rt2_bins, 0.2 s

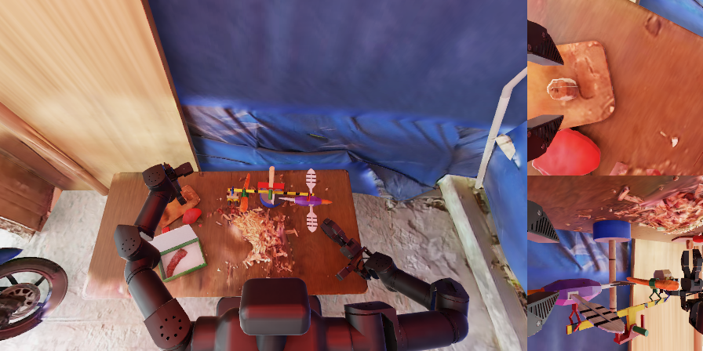R 402 -245 117, 76 65 1, 0 -2 100, 61. L 557 412 63, 0 0 -100, -88 -47 0, 61. Camera 64 8 1268, 45 1 -90, -1 -100 -1

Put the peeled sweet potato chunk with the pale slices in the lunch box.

0 128 128 128 128 128 128 109 128 128 124 128 128 128 109
